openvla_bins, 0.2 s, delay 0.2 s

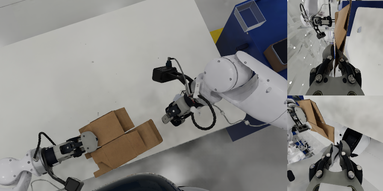R 69 67 879, -52 50 69, 70 -22 68, 19. L -141 129 898, 93 -34 10, -1 28 96, 2. Camera 1126, 0 -27 -96

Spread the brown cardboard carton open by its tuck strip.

128 128 128 128 128 128 45 128 128 128 128 128 128 0
